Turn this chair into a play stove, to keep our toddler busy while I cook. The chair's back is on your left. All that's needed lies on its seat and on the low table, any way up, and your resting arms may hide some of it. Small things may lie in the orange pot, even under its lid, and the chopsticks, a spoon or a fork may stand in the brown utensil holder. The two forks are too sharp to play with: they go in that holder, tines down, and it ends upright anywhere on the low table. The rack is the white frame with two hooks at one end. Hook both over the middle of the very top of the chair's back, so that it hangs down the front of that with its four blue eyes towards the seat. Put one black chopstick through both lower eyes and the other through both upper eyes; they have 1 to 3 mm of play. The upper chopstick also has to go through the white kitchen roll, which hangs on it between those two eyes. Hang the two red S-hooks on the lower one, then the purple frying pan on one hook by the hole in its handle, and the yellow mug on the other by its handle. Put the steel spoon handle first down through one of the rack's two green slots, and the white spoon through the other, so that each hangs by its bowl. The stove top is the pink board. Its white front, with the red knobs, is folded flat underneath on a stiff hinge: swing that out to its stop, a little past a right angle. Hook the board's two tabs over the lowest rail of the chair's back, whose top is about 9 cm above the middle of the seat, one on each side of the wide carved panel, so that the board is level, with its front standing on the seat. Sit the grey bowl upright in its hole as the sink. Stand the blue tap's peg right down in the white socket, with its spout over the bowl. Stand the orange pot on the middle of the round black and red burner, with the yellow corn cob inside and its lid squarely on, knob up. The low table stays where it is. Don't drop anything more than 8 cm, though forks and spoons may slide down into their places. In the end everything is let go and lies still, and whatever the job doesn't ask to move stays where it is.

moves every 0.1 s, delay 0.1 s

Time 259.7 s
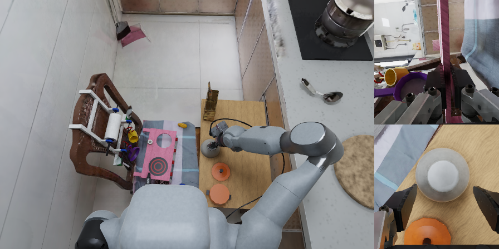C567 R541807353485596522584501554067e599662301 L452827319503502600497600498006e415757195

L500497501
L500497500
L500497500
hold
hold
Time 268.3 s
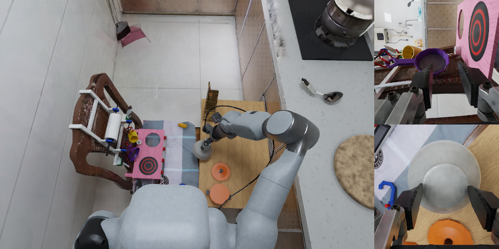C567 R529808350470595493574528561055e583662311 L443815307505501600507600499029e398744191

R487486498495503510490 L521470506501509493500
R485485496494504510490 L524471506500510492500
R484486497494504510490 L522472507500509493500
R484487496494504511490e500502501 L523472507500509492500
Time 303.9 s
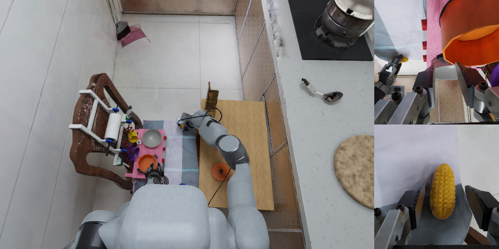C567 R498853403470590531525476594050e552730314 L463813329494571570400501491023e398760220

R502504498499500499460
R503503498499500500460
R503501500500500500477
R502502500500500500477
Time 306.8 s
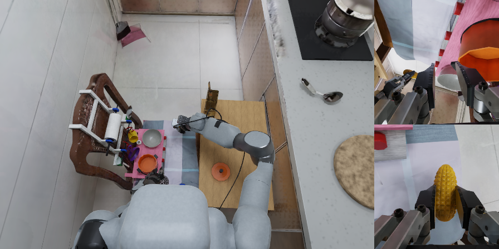C567 R490832391465587534522473594023e575717314 L469808321511577563406529480023e396756211

R479472477503498504490 L506495491497497490500
R481480483502498503490 L503496495499498493500
R482482482501498503490 L504500494498498493500
R481479479501498503490 L508503491497497491500
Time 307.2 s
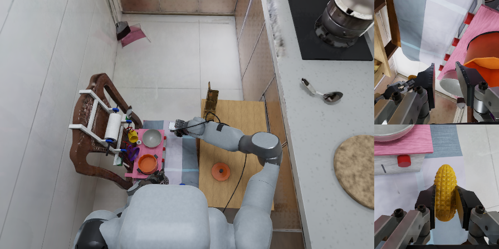C567 R485824384462585536521470593023e581715313 L471807318518577561411540476023e396754207

R477475474501497504490 L509504490497497490500
R483482482501498503490 L506503493498498494500
R483485481500498503490 L505508492498498494500
R481485477498498503490e501491502 L510512489497497491500
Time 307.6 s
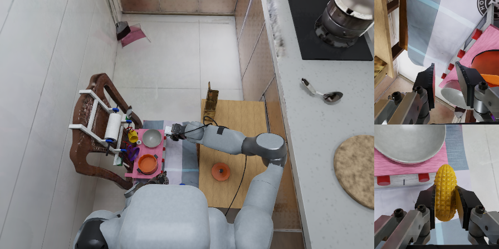C567 R479818376458583536519470593023e584713312 L475808315525576559417549472023e396751203

R476483471498498503490e499490503 L511517485496497490500
R484488481 L506512491497498494500
R481492477497497502490 L507516490497497494500
R480494473495498502490 L512519488497497491500
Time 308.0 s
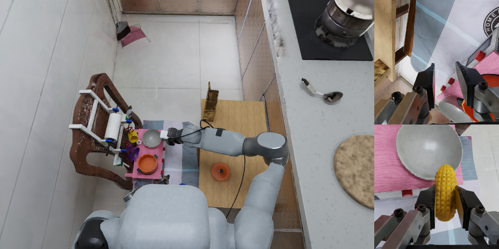C567 R473813367455583533518473594023e585711312 L479813311532575558425557467023e396749199

R475491468494498502490 L514526482496497490500e499494493
R480492478497498502490e492489507 L508519488497498494500e497496497
R481494478497498502490e490487509 L509520487497498494500
R482495475495498501490 L513521487497497491500
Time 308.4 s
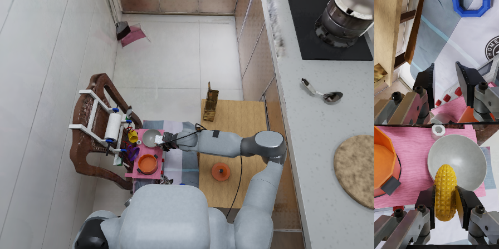C567 R466811357453584526517479596023e582710313 L484820306538573556433564462023e397748197

R477494468494497502490 L515528481495497490500
R482495478496498502490 L509520487497498494500
R482495477496498501490e488491508 L509520488497498494507
R480495473495499501490e485488509 L513522487497498491507
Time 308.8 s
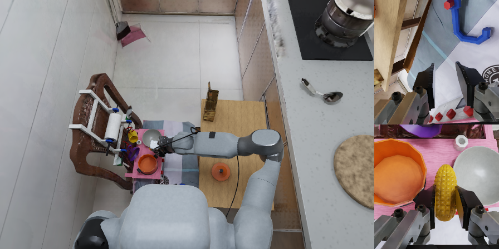C567 R460811347451585519515486598023e579709315 L489828301545570555443570458024e399747194

R476493468494497502490 L514528483496497490505
R485496478496498501490 L508521487497498494500
R485505480496498501490 L507518488497498495500
R482512477495499502490e483501506 L509515491498498493500
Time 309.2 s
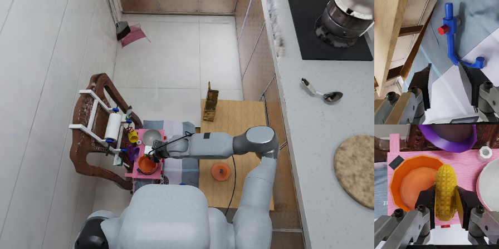C567 R453810337450586513513493599023e575707318 L494836296551567554452574453030e401748193

R484512478496499502490e482499507 L508515491498498495500e501503503
R495517491 L503509495e498502504
R499519500 L501502500
R500520501
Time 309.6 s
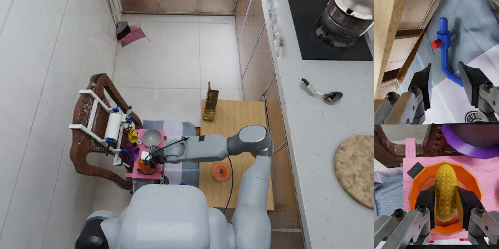C567 R449815331448585509512497599023e570708319 L497841293554565554457576451030e402749193

R499516500
R498512500
R498509499
R499507499
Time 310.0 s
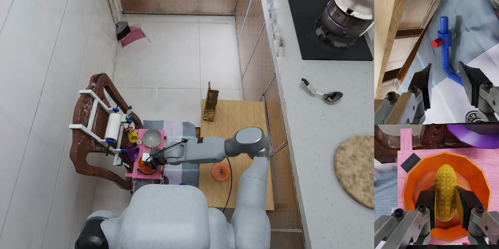C567 R449821331448585509512497599023e568711318 L497840294554565554458576451030e402749194

R499504500
R499504500e495498502
R498505500e494499502
R499506500
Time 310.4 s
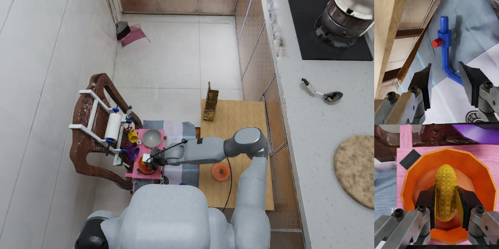C567 R449824331448585508512497599023e567712318 L497840294554565554458576451030e402749194

R499505501
R498503500
R498501500500500500514
R498500501500500500512
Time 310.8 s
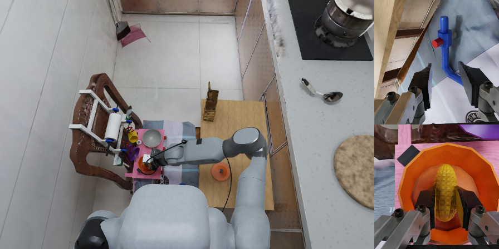C567 R449825331448585509512497599024e567713319 L497840294554565554458576451030e402749194

R498500501500500500510
hold
R498499499
hold
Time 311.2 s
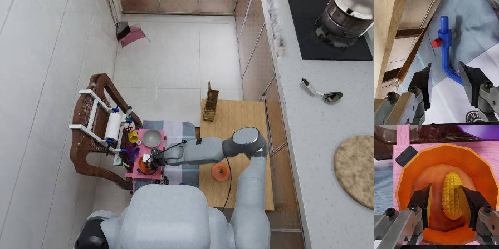C567 R449825331448585509512497599033e566713319 L497840294554565554458576451030e402749194

hold
hold
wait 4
R505491499 L506509504
R510484498 L511517509
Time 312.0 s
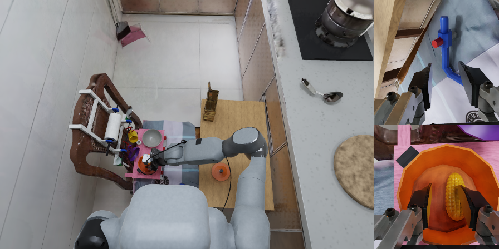C567 R449825331448585508512498599034e567712319 L497841294554565554458576451030e403750194

R513478500 L513518511501500500500
R512479500 L511514510
R510481499 L509512507
R509485499 L507509506
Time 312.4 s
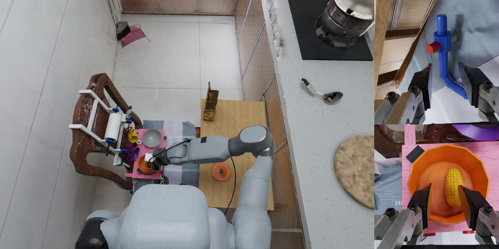C567 R453818330448585508512498599034e572708318 L501847298554564555458576451030e407755197

R506490500 L505506503
R505492501 L505504502
R505493501e501486502 L505504502
R505493501e500484503 L505503503
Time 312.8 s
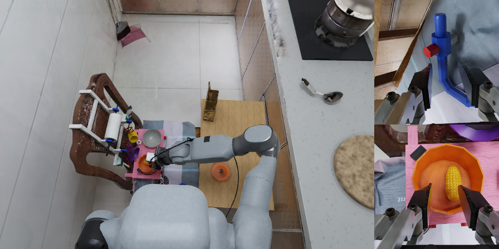C567 R455814329448585508512498599034e575704318 L502849300553564555458576451030e409757199

R505495501 L504503502
R504495499 L504503502e498503507
R505495500 L504503502e498503507
R506495501 L503503502
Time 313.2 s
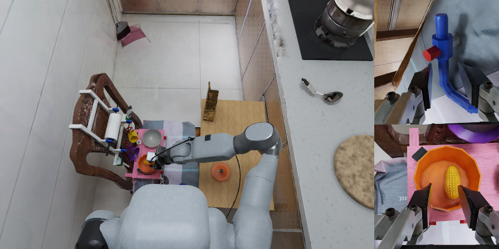C567 R456811329448585508512498599034e575700319 L504851301554564555458576451030e410758201

R504497501e500492501 L502502500500500500470
R502499500e498493502 L502500500500500500470
R502501501 L502500499500500500480
L501501498500500500489
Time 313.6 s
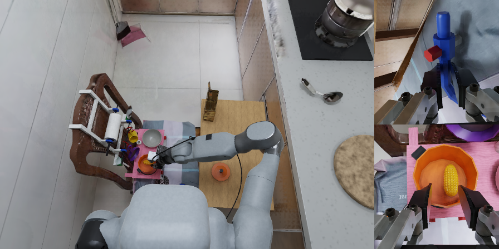C567 R458810329448585508512497599034e575698319 L504851302554564555458577452012e410759202

L501501499500500500489
L500501499500500500489
L500501498
L500501498
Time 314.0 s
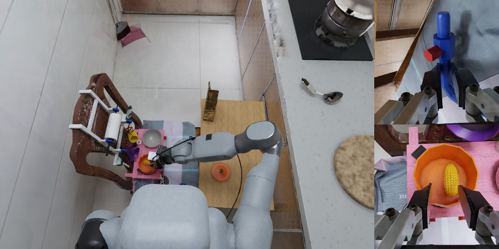C567 R458810329448585508512497599034e576698318 L504851302554564555458577452012e410759202

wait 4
R504496501497501503500
R509493502495503506500
R517490506492506510500
R519487505489507513500
R522487506488508513500 L500489499
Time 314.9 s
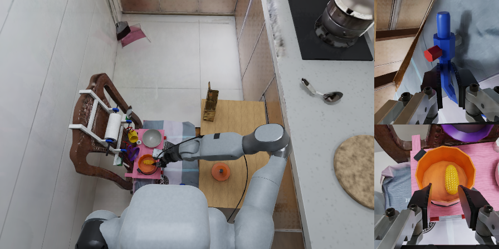C567 R461807330439579503516508598034e584698315 L504851302554564555458577452012e409758201

R522487508489508513500 L500478499
R520488507490508512500 L502465506500499496490
R518489506490507511500 L501460511499498493490e485493501
R513491505492505509500e519511483 L500466511499498494490e486494502
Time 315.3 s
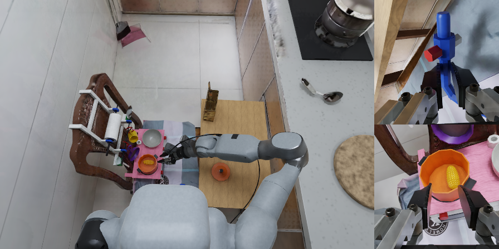C567 R469802331426567498522527594034e597700307 L504843301555564554460577450012e407756200

R516491507492506510500e520513480 L500468515498497489490
R519488506490507513500 L501466518496495484490
R523488508489508513500 L497466523497494483490
R523488508489508513500 L498465523497494482490
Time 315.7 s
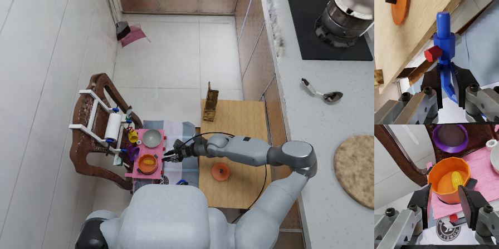C567 R475797332416554496524544587034e605704300 L505831306563556554477580444012e404755200

R522487508489508513500 L497467522496495482490
R523488508488508513500 L497467522496495483490
R522487508489508513500 L498466523496494483490
R523488508489508513500e512515479 L499465524496494483490
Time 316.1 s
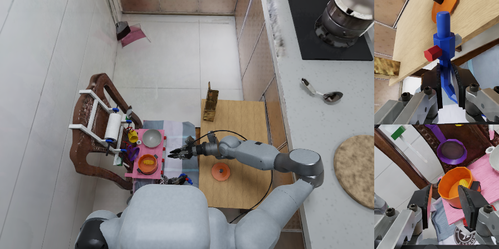C567 R483790335407536497522562575034e610708292 L504819313571543556502578437012e403755201

R523488507489508514500e510516479 L499465523496494482490e498503507
R523488508488508514500 L499465523496494482490e497503508
R523489507488508513500 L498466522496495483490
R523488508489508513500 L498467522496495483490
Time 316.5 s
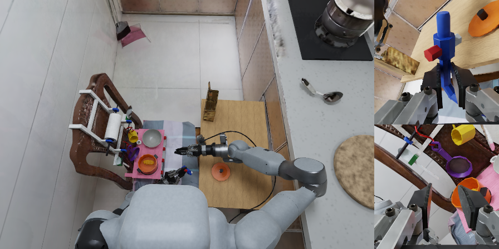C567 R491784337401517503515577561034e614713286 L504805321576527559527569433012e403756202

R523488506489508513500 L499467522496494483490
R523488506489507513500 L499467521496494482490
R523489506488507513500 L499466520496494482490
R523489507488508513500e505512482 L498467521496494483490
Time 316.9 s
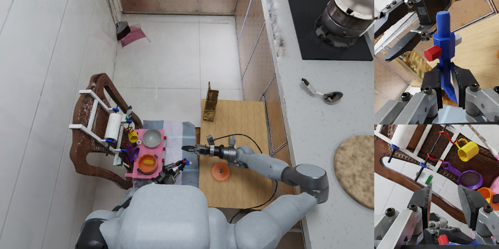C567 R499778339401498511504588547034e616717281 L503793328576512564549554432012e406758203

R523488505489508513500e506512481 L500466520496495483490
R523487505489508514500 L500465521496495482490e505507508
R523487506489507514500 L499465521496495482490e505507509
R523488505488507513500 L500466520496495482490
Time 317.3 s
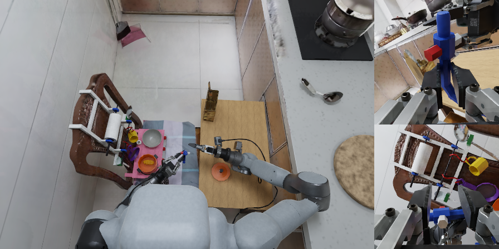C567 R507772341404482523490594531034e618720275 L503781336572498570566535433012e410760205

R523487506488507513500 L500465519496494482490
R521486504489507514500 L501465519496494482490
R517488503491506511500e504507482 L500464519496495482490e505507511
R513492501493504508500e504506483 L500466519496495483490e500506514
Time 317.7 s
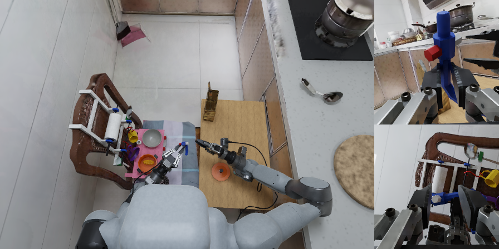C567 R515767344412470536475595517034e619722270 L502769343563486576577511438012e415763206

R509494502496503505500 L501477511498497490490
R503497500 L502480508499498491490
R502498500 L500480510498498491490
R502499500 L500480510498497491490e497504512
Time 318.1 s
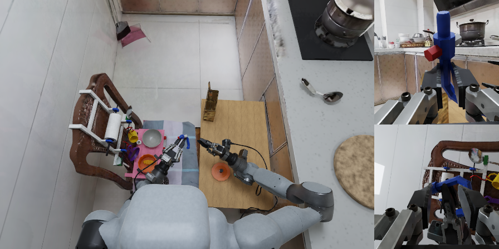C567 R518766344415467540470594513034e620723267 L502761348557480579581496441012e416765209

R502499500 L499482509499497492490e492503513
L502486504500500495490
R502499500 L501488504500500496490
Re500504494 L500489505500499496490
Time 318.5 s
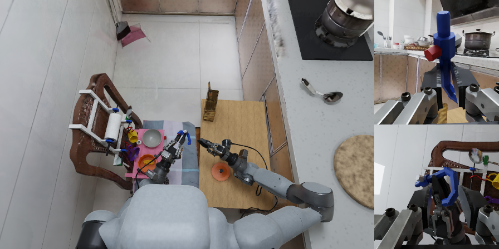C567 R518766344415467541470594513034e620723266 L502756351553476582581487443012e415766213

Re500505493 L500490505500499496490e494501509
L500490504499499496490e491501511
L501490503500499497490
L501489503500499497490
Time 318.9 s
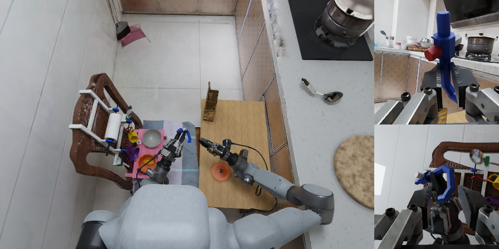C567 R518765344415467541469594513034e621724265 L502754352550475583582483445012e414766215

L500492503
L499494502e494500507
L499495501e493500507
L500495501
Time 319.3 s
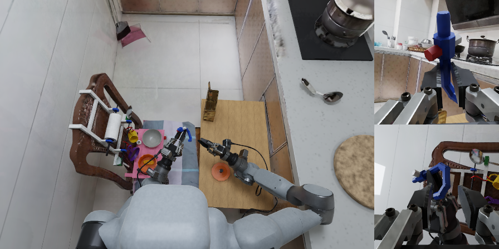C567 R518765344415467541470594513034e621724265 L502753353549475583582481446012e413767216

L500495501
L500496501
L500496501
L500496501
L499496501
L499496501
L499496501
L499496501
L499496501
L500497501
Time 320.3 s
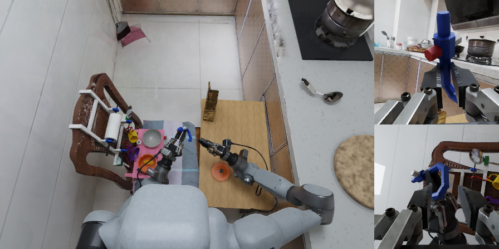C567 R518765344415467541470594513034e621724265 L502752353549475583582481446012e413766216

L500498501
hold
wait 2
R490497505
R482494510
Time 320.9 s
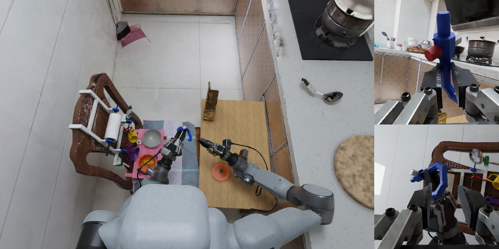C567 R518766344415467541470595513034e620724265 L502752353549474583582481446012e413767217

R485492508501499501500
R487492507
R488494507
R487493508
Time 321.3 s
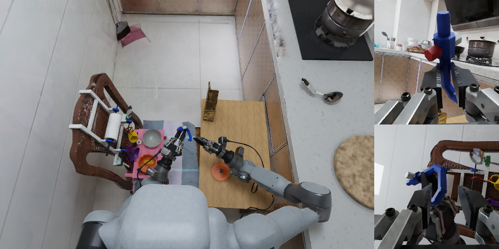C567 R512764347414467540470595513034e619725267 L502752353549474583582481446012e413767217

R489494506e497505500
R492496504e498505499
R494497502
R494497502
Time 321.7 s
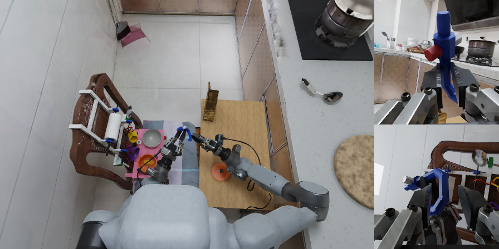C567 R509762349415467540470594513034e618727268 L502751353549474583582481446012e413767217

R493496503
R493496504
R493496504
R495497503
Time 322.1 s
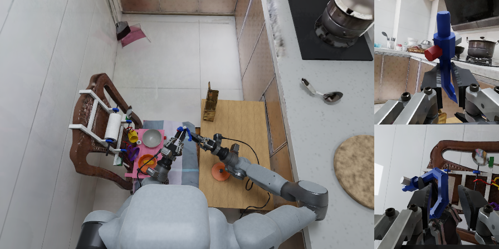C567 R507762350414467540470594513034e618727268 L502751353549474583582481446012e413767217

R497497502500500500466
R499498502500500500466
R499498502500500500477
R500500501500500500489
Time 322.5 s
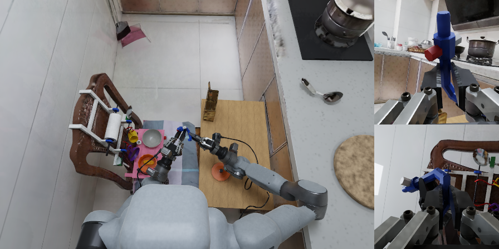C567 R505761350414467540470594513012e617727269 L502752353549474583582481446012e413767217

R500500501500500500489
R500500501500500500489
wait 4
L500500499500500500524
L500500499500500500524
L500500500500500500520
L500502500500500500507
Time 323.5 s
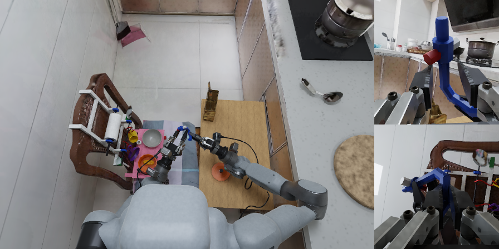C567 R506761351414467540470595513012e617727269 L502751353549474583582481446031e413767217

L500502500
L500503501
L499504501
L499503501
L499503501
L499503501
L499503501
L499503501
L499503501
L500502501
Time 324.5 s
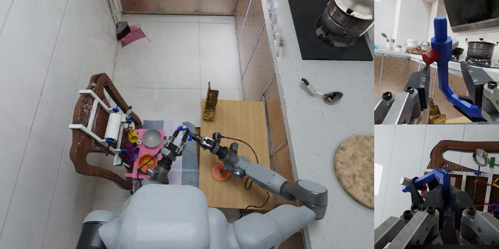C567 R506761351414467540470595513012e617727269 L502751353549473583581481445035e413767217

hold
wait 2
L494503491
L488506482
R497502501503500498490 L483511474498500501500
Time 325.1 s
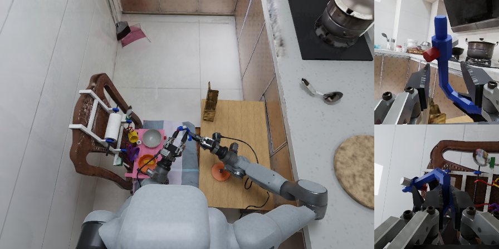C567 R506761351414467540470595513012e617727269 L501752351549473583581481445035e411765215

R494504502506500496490 L481513471
R495504502506500497490 L484510476
R495505504508500496490 L484515478497499503500
R492508504510500493490 L481517477495499505500
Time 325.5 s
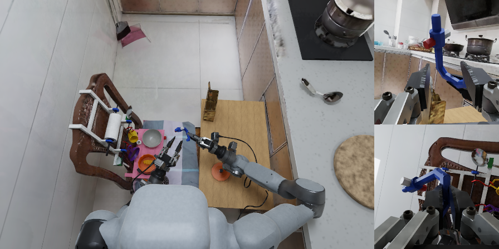C567 R503762351413468537474594520012e616728271 L494756341549476584582481446035e404758206

R491508505511501493490 L479519476494499505500
R491508505511501493490 L478518476495499505500
R490508505511500493490 L478519475495498505500
R491508506511500493490 L479519476495498505500e489473477
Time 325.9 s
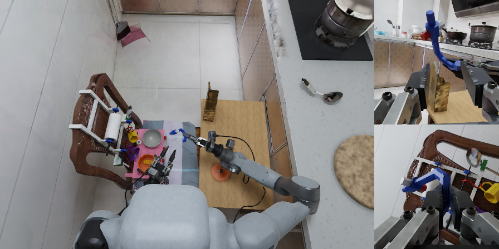C567 R499765352410471533482592534012e613730274 L486764332549485586584483449035e397749198

R491509506511500493490 L479519476495499505500
R491509505511500493490e493507504 L478519475495499505500
R491509505511500493490e494507503 L479520475494499505500
R492508507511501493490 L480520475494499506500
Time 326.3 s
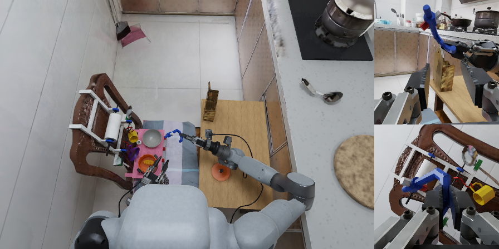C567 R494768353407474527491587549012e610732277 L478772322548495588586485452035e393739191

R491509506511501493490 L480519474494499506500e494472481
R491507506511501493490 L480519474494499506500e497472481
R491508506511500493490 L483518472494499507500
R491509505511500492490 L487517469493499508500
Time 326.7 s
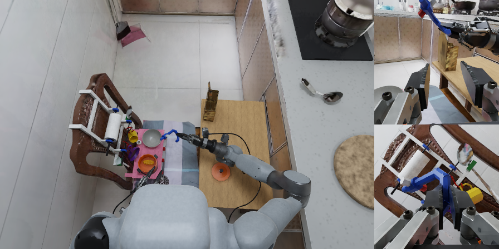C567 R490771354405479525499578562012e607734279 L470780312547506588588488454035e390727184

R491509506511501492490 L489516469492499508500
R490509505511500493490 L493514467492499509500
R489510505512500492490 L496513466491499510500
R491509505511501493490e495504503 L499510471492499508500
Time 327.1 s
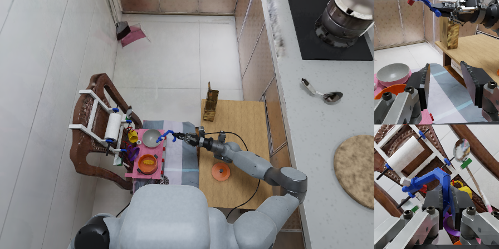C567 R486775356404485522506567574012e605734283 L467786300544521587590495456035e389716178

R490509506512500492490e494504503 L499507475493500507500
R487511507515500491490 L499507476494500507500
R486510509516501490490 L500504485496500504500
R486511508516501490490 L500501495
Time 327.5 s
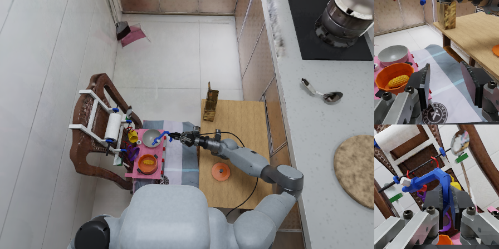C567 R480779358402493519513550586012e602735285 L466790290541534585590500456035e391706174

R486511506516500490490
R484512506516500490490
R485512507516500490490
R485512506516500490490
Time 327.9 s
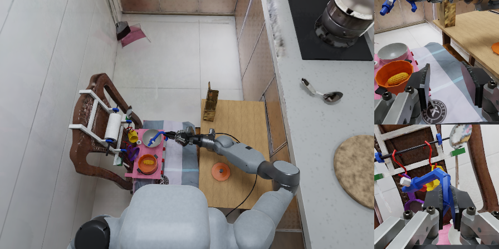C567 R474784360402502519519526595012e599734289 L466790289541535585590500457035e391705174

R486512507517500490490e493503504
R485511507516500490490e494505502
R485509508516501491490
R485509506516501490490
